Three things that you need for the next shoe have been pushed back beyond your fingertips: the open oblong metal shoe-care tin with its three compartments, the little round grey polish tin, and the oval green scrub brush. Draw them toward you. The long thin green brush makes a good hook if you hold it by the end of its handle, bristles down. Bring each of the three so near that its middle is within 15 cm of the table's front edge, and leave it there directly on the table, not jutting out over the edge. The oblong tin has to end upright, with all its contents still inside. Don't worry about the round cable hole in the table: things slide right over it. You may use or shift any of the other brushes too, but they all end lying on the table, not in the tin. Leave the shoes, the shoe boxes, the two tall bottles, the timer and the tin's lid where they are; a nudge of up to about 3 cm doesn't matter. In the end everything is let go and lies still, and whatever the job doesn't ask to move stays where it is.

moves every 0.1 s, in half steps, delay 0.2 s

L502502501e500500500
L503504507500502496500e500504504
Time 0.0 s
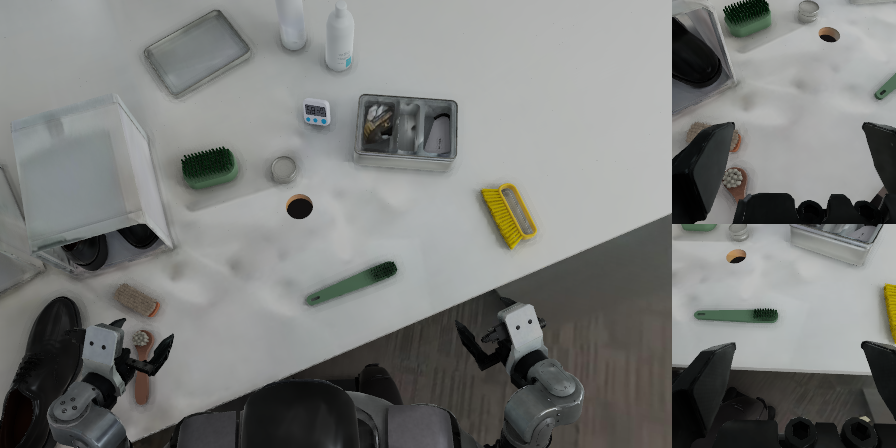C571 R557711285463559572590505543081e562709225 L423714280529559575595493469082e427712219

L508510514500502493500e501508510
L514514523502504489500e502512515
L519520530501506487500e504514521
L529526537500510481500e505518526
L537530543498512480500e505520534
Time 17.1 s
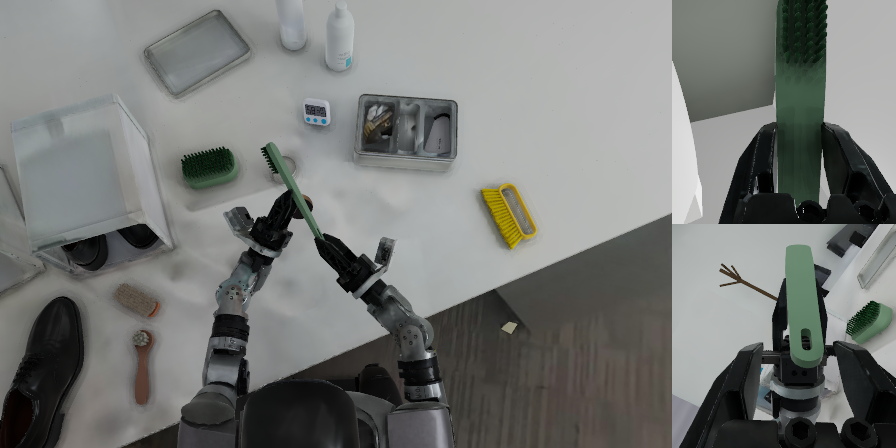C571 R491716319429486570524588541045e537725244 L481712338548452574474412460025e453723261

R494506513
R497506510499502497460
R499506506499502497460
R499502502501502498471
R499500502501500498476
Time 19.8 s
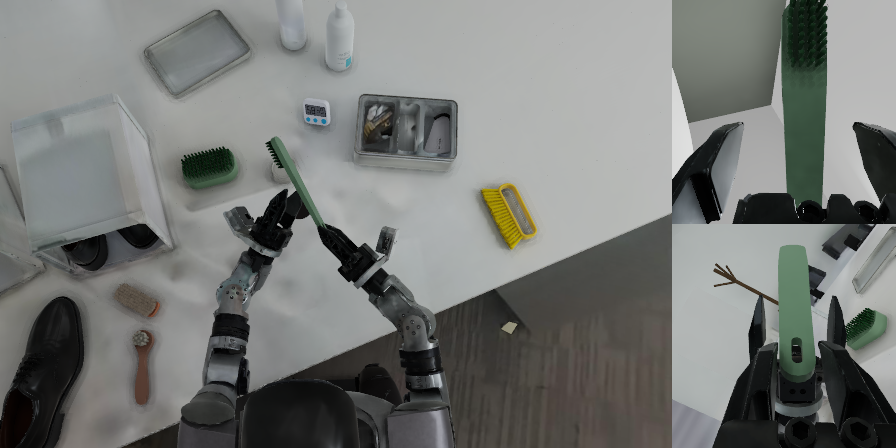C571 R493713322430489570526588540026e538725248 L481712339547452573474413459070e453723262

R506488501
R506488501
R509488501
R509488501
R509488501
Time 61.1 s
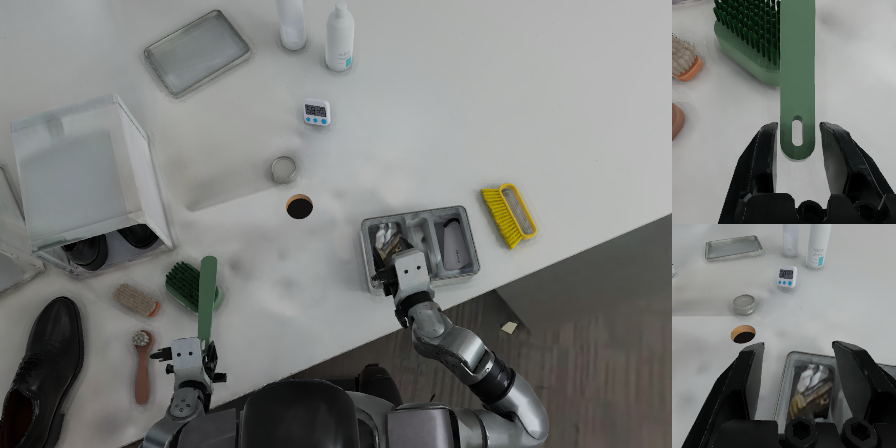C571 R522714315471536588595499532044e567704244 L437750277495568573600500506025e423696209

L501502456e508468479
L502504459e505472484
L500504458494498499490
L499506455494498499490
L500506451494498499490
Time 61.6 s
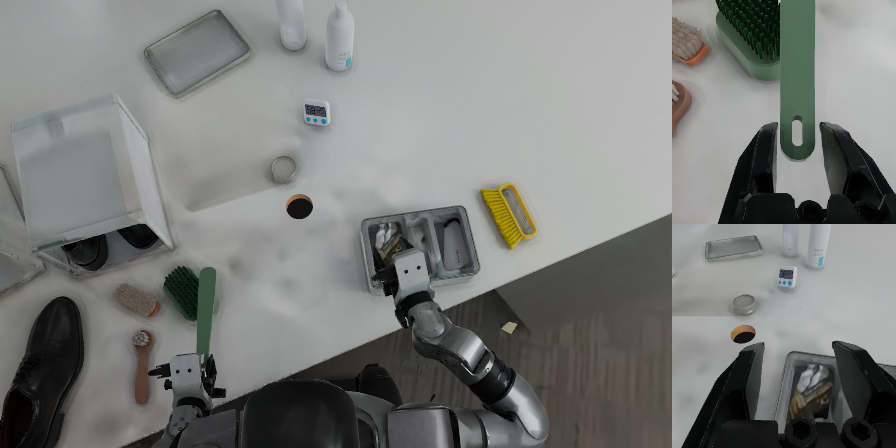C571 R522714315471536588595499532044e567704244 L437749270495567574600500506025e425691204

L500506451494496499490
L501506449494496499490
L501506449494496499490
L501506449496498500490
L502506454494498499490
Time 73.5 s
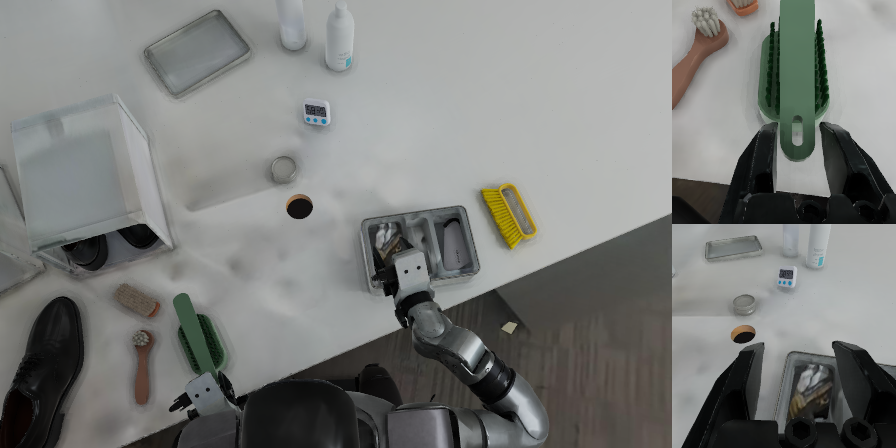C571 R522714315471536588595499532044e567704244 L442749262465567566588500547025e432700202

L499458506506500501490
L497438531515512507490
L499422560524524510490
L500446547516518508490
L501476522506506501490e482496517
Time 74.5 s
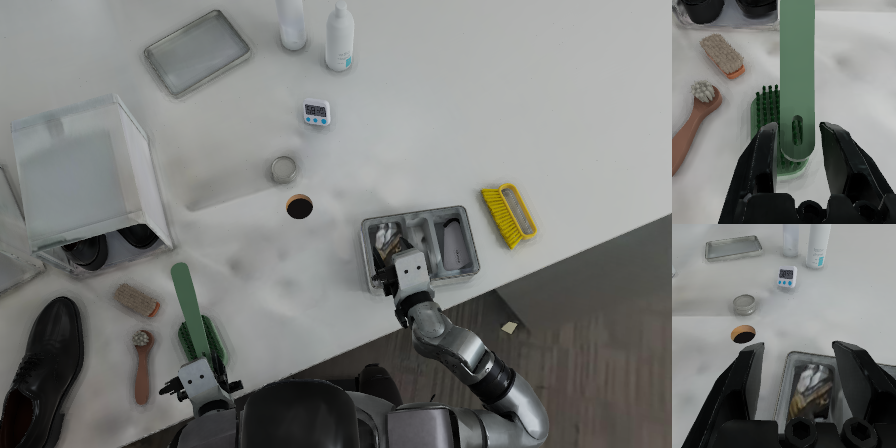C571 R522714315471536588595499532044e567704244 L441736270469557576593501537025e426696206

hold
hold
hold
hold
L499502502502502501490e500500500
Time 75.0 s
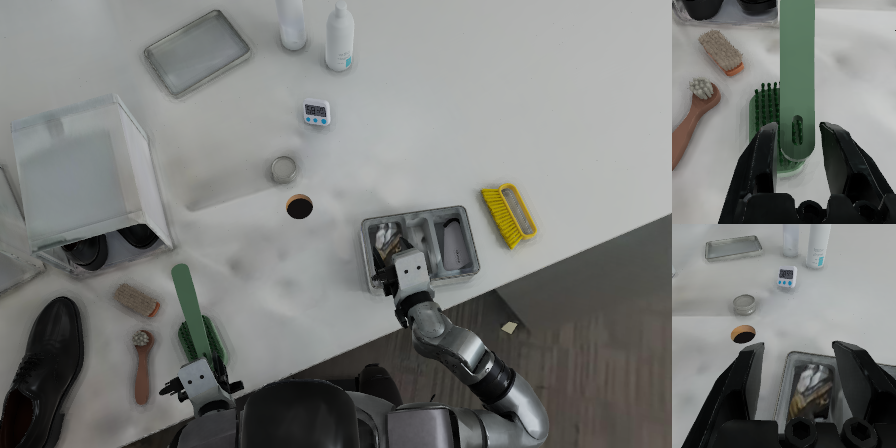C571 R522714315471536588595499532044e567704244 L442736270470558576593500537025e426697206

L498504511504504505490e501508503
L494508522506506509490e503518507
L492510537512508514490e504530512
L486514550514510520490e507540516
L481518561515512525490e509548524
L476522570514512527490e512552531
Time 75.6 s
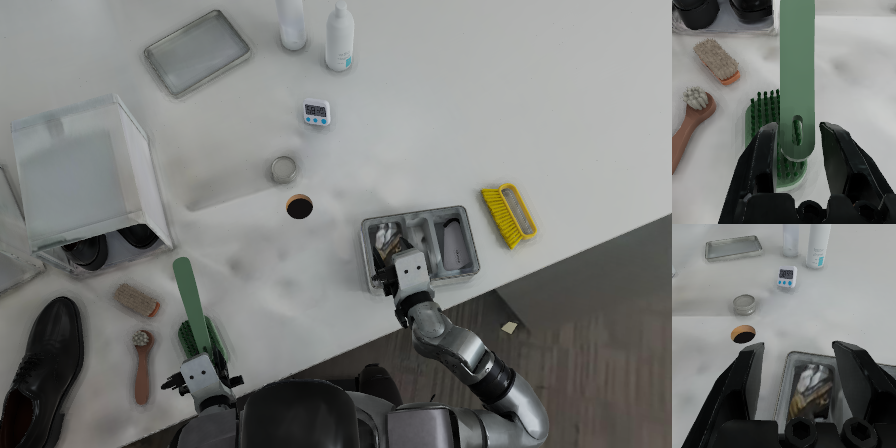C571 R522714315471536588595499532044e567704244 L441738274470553579594502534025e426700208

L473524579513510529490e514556539
L469524589510508530490e517560550
L467524597508506529490e519560561
L465524603506502525490e521556569
L466524606502500520490e525552578
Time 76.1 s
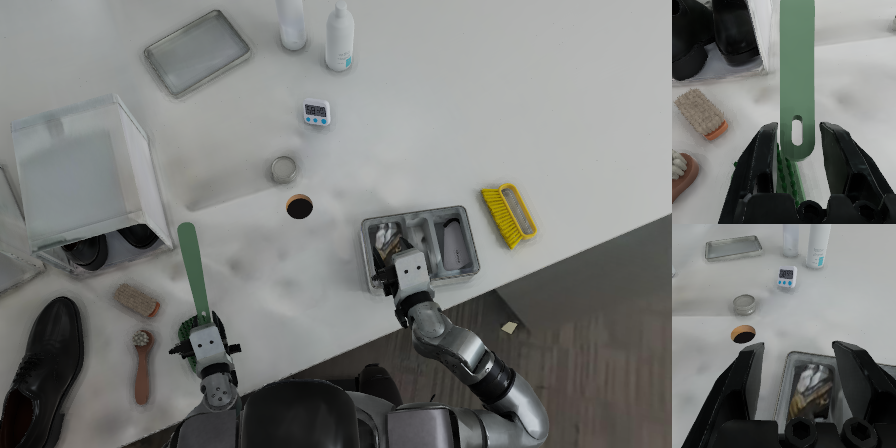C571 R522714315471536588595499532044e567704244 L438743294469538587595515527025e430714218

L470522608498498515490e530546586
L474520608494498510490e534538591
L483520609492500505490e535528596
L496518607489500498490e537516600
L510514602486502492490e540506599
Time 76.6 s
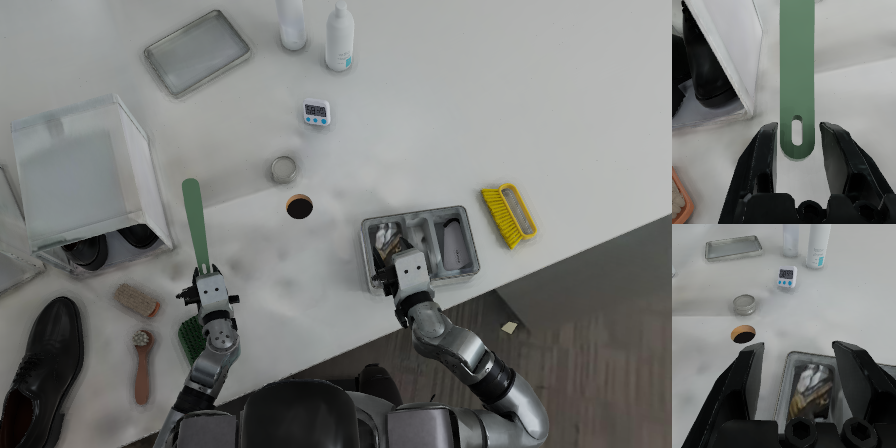C571 R522714315471536588595499532044e567704244 L435748316468535588594522525025e437723234

L526510596484506488490e542496596
L539508587483510485490e541486590
L552504581484512483490e541480586
L562498571484514481490e541474579
L570492561485516482490e540470569
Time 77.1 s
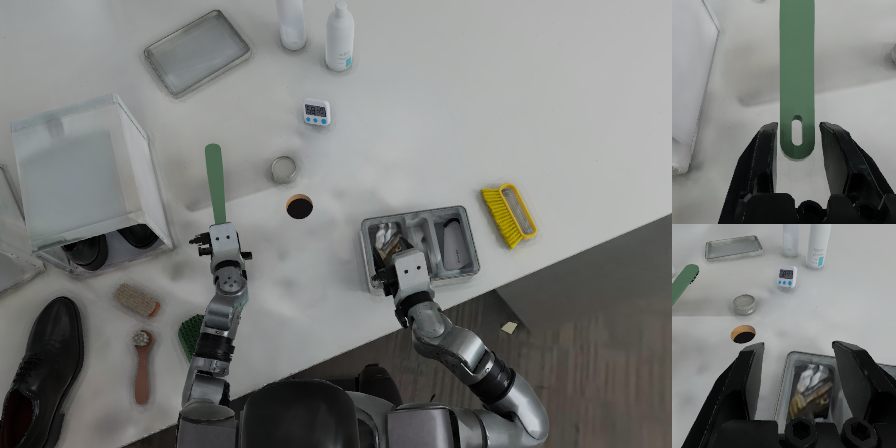C571 R522714315471536588595499532044e567704244 L444751339479548585598514516025e447724256

L570488550487518483490e535468559
L567484541488516486490e531468549
L560480532491514488490e526472542
L550478526494512491490e521476531
L532480520499508495490e513482522
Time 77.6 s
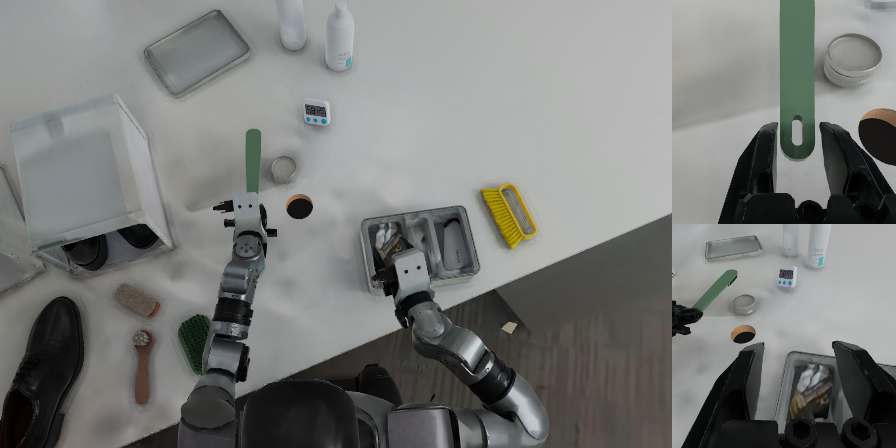C571 R522714315471536588595499532044e567704244 L458751348495559581600503504025e454719268

L516480517e506488513
L510478515
L508474517505502499490
L508472517507502500490
L508472517507502500490
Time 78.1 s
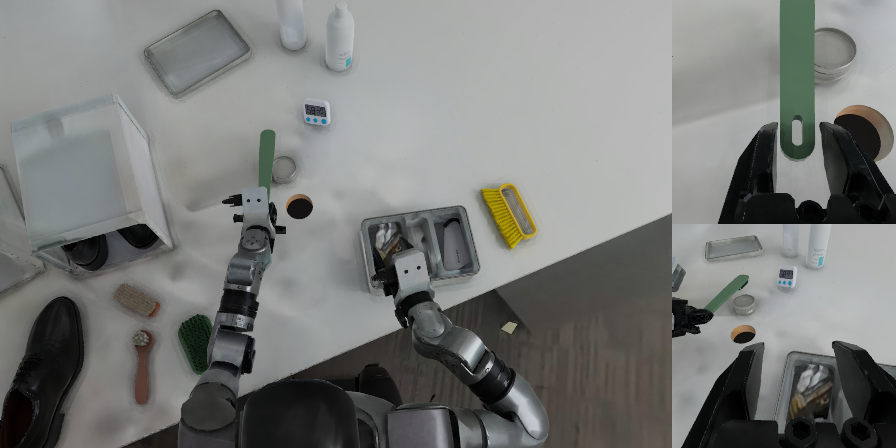C571 R522714315471536588595499532044e567704244 L462752349500562578600499501025e456717271

L508472517507502500490
L507478511
L503488507
L502492504
L501496503
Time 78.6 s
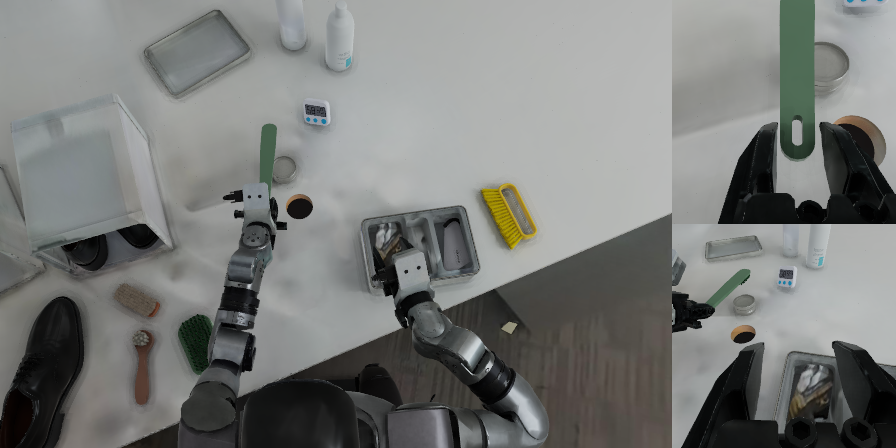C571 R522714315471536588595499532044e567704244 L463749350500560580600499500025e456716271

hold
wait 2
L512506500490512501490
L521510501481524500490
L527518498483520501490
L527526493488510500490
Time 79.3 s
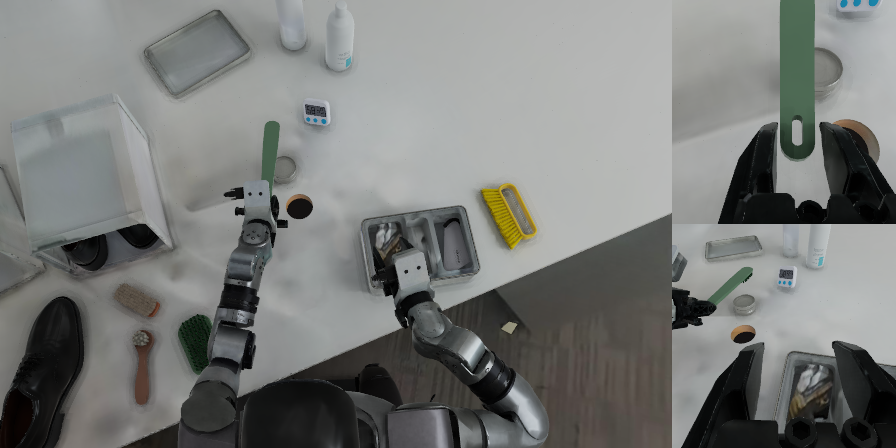C571 R522714315471536588595499532044e567704244 L464748351504561579600499496025e456715272

L518526494
L507520500
L502520501
L502520501
L502518501
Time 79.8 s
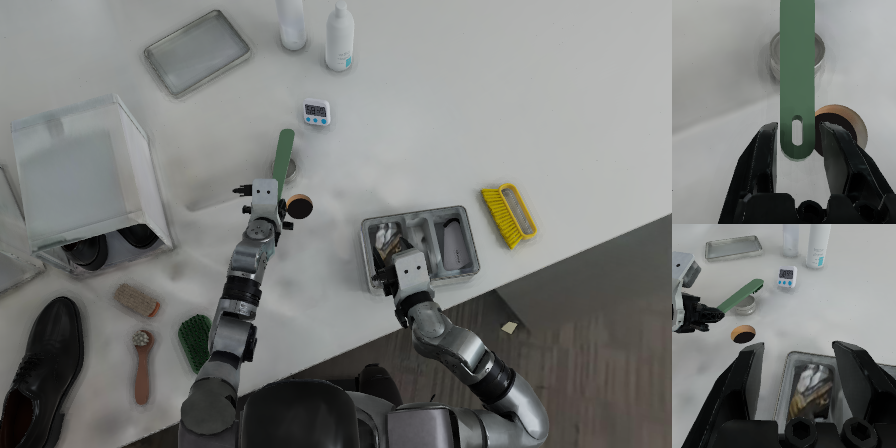C571 R522714315471536588595499532044e567704244 L468753351509567574599498490025e457713275

L502514501
L501508498
L501504494
L500502488
L499502486
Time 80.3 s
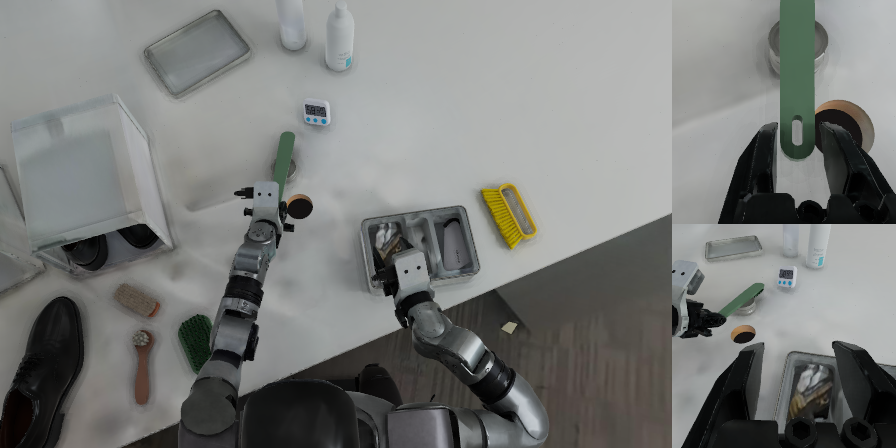C571 R522714315471536588595499532044e567704244 L468755351509566575599498490025e457713275

L497502482
L495502481
L496502479
L497500477
L496502472
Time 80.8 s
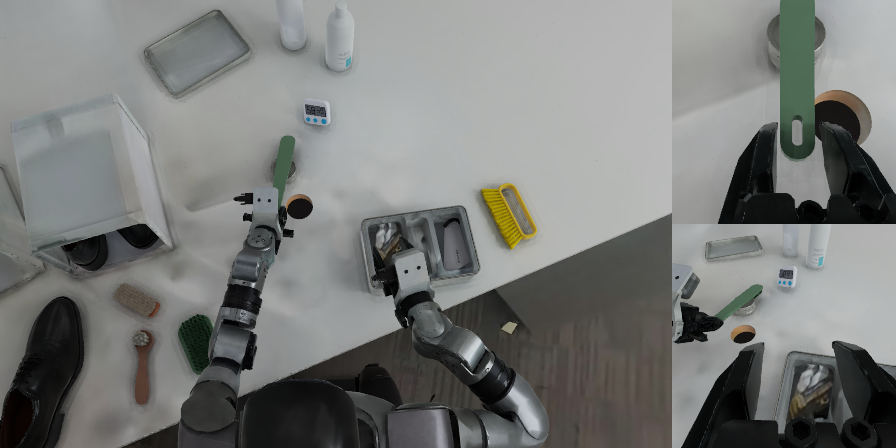C571 R522714315471536588595499532044e567704244 L468755348509566575599499489025e456716272

L496502467
L497500466497500501490
L498500464
L498502464
L497502463
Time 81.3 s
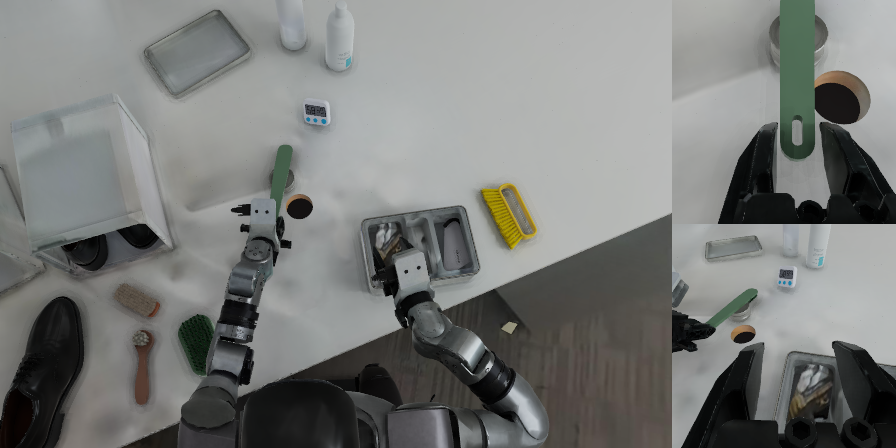C571 R522714315471536588595499532044e567704244 L467755342508566574599499490025e455720266

L498502464496500500490
L500502469
L500504469
L500506465
L498506461
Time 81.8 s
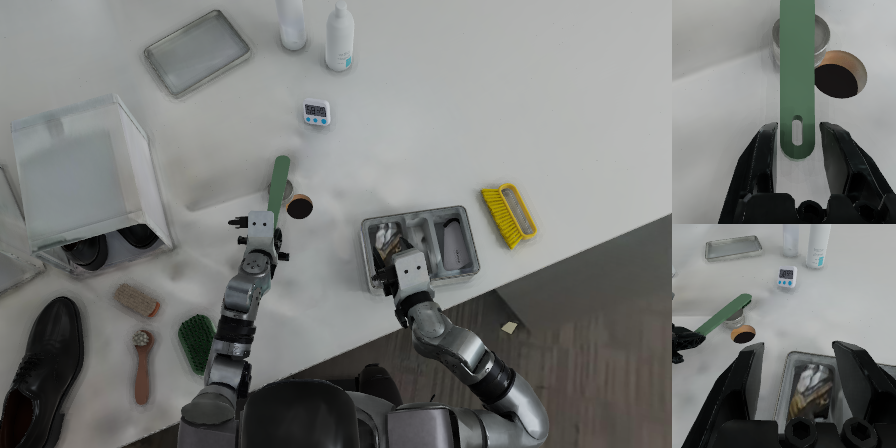C571 R522714315471536588595499532044e567704244 L466754335507567574600500490025e454724260

L498504461
L500504462
L500504462496502500490
L501504461
L499506467
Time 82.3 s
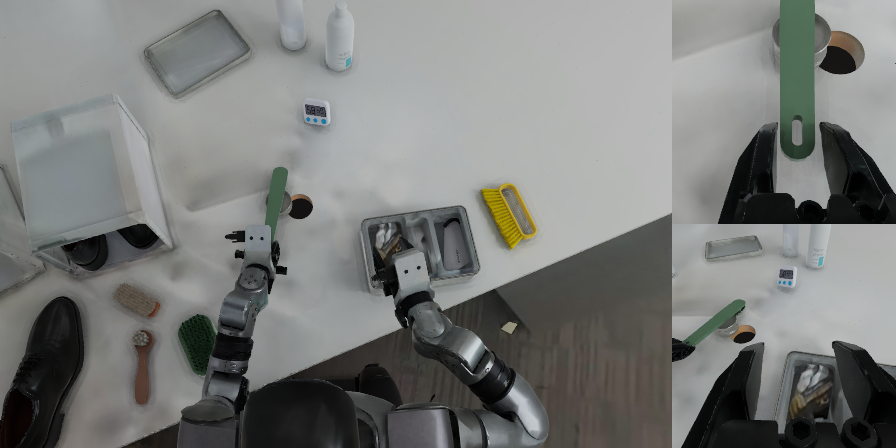C571 R522714315471536588595499532044e567704244 L465754328507568573600500490025e453726254

L499506467
L500506465
L499506460
L499506460
L499506460
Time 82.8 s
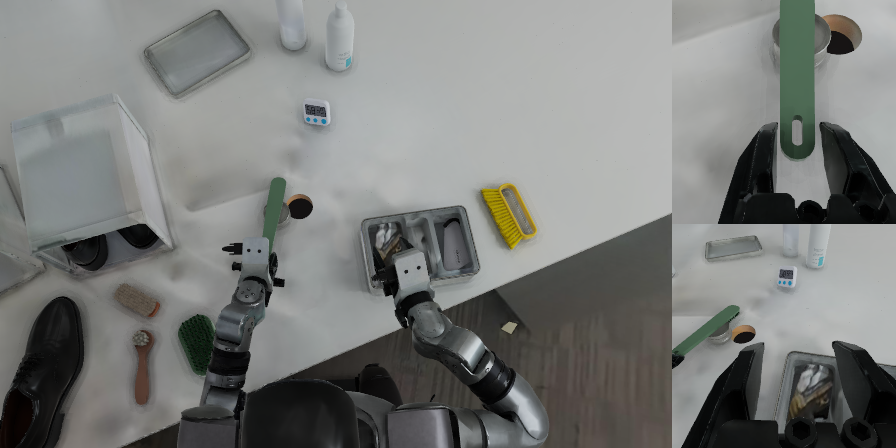C571 R522714315471536588595499532044e567704244 L464754322507568573600500490025e452728249

L502506459
L502506459
L502506466
L500506465
L500508462
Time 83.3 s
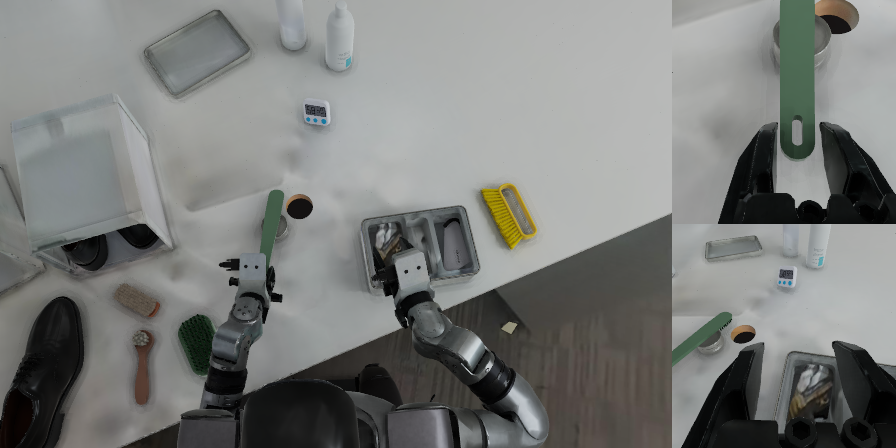C571 R522714315471536588595499532044e567704244 L463754314507568573600500490025e451728241

L500508458
L500508458
L502506459
L502506459
L502504459
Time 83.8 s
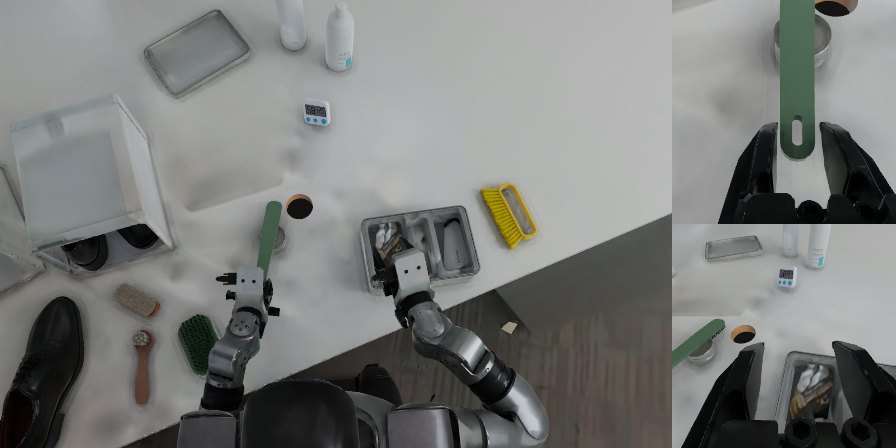C571 R522714315471536588595499532044e567704244 L462754308507568573600500490025e450728236

L500506465
L500504465
L501506463
L500506458
L500506458
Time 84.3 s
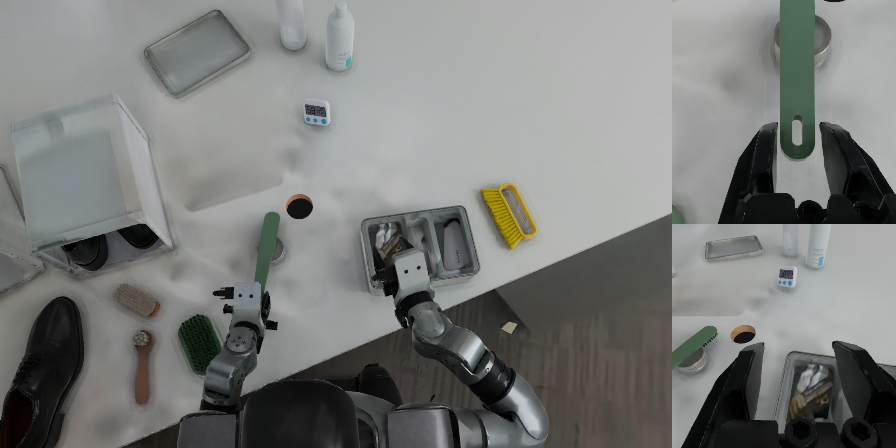C571 R522714315471536588595499532044e567704244 L461754301507568573600500490025e448727228

L501506456
L500504458497500498490
L500504458
L500504465
L500506465
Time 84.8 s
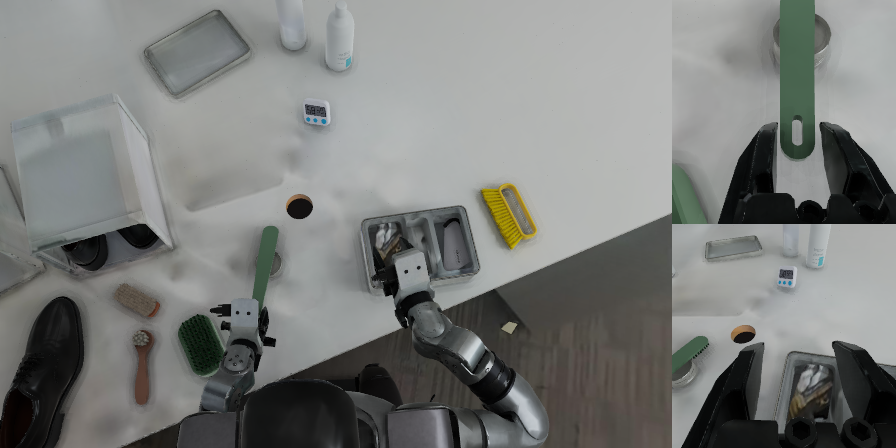C571 R522714315471536588595499532044e567704244 L460754294507568573600500490025e447725221

L500506462
L498506457
L498504457
L498504457
L498504457
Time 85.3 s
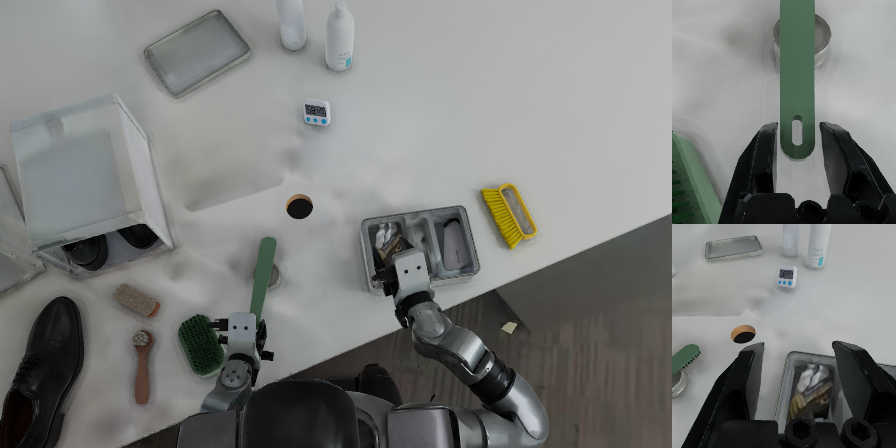C571 R522714315471536588595499532044e567704244 L460754288507568573600500490025e446721213

L500504458
L501502463
L501504463496500500490
L499504460e487468471
L498506454e485462467
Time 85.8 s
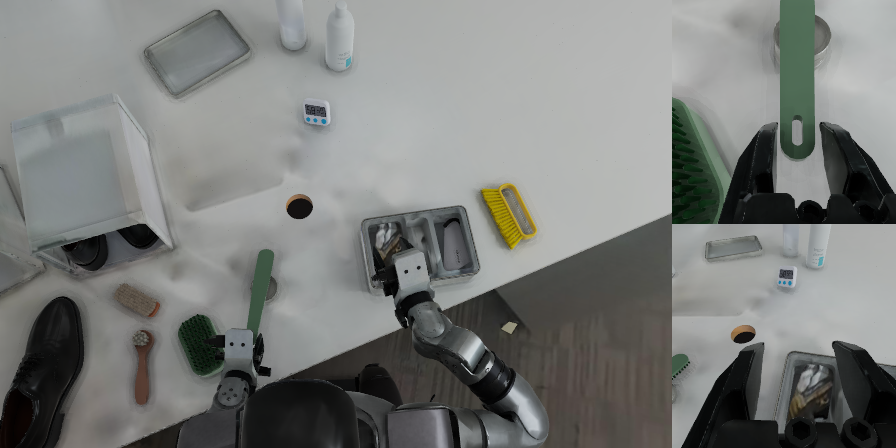C571 R522714315471536588595499532044e567704244 L459754282507568573600500490025e445716207

L500504453
L502506454496498495490
L500506453495500497490
L497508451494500499490
L499506460494500499490
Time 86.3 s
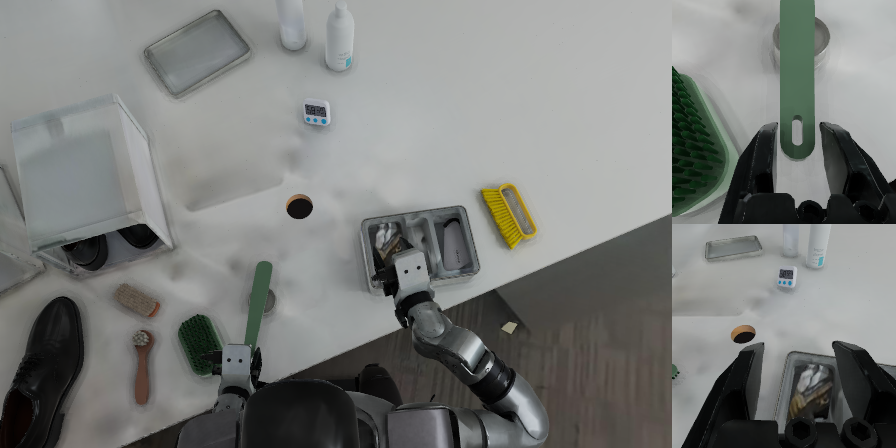C571 R522714315471536588595499532044e567704244 L458753275507568573600500490025e443710202

L498506464
L498508464
L500510462493500500490
L500508465493500500490
L501508468494500499490
